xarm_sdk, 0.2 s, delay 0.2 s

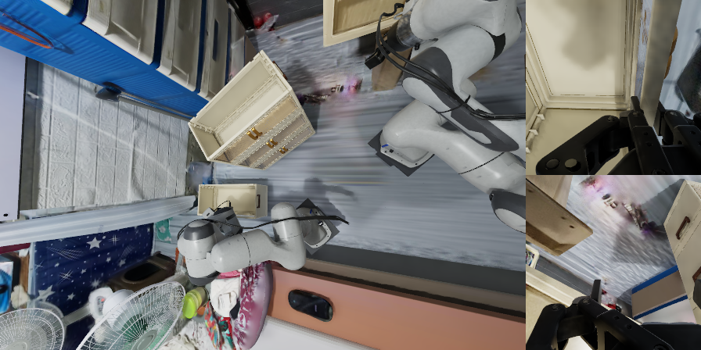R 241 -357 683, 46 -1 -89, -1 100 -1, 88. L 383 739 257, 29 30 -91, -72 69 0, 14. Camera 5 21 1372, 30 25 -92, -63 -67 -39
right.set_servo_cartesian([241.5, -356.9, 683.3, -179.2, 27.5, -179.0])
right.set_gripper_position(850)
left.set_servo_cartesian([383.0, 738.8, 257.4, -179.9, 24.5, -133.6])
left.set_gripper_position(136)

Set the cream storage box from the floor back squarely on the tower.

left.set_servo_cartesian([382.8, 734.5, 336.4, -179.9, 24.4, -133.8])
left.set_gripper_position(1)
